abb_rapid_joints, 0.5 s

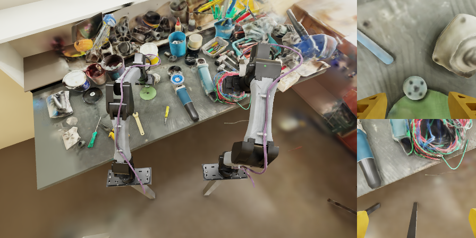R joints -13 77 97 -84 -7 -11, 269 -277 308, 44 1 -90, -1 -100 -2, 93. L joints -7 136 110 -39 0 0, 552 157 44, 42 -6 -90, -13 -99 1, 54. Camera -197 -13 925, 48 -1 -88, -6 -100 -2
T_ROB_R: MoveAbsJ [-13.3,77.0,96.7,-84.2,-6.6,-11.2], vmax, fine, tool0;
T_ROB_R: g_MoveTo 92.9;
T_ROB_L: MoveAbsJ [-7.3,135.6,110.0,-39.0,0.3,-0.5], vmax, fine, tool0;
T_ROB_L: g_MoveTo 54.3;

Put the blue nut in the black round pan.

T_ROB_R: g_MoveTo 93.0;
T_ROB_L: MoveAbsJ [-7.4,137.7,108.5,-36.4,0.1,-0.8], vmax, fine, tool0;
T_ROB_L: g_MoveTo 54.0;
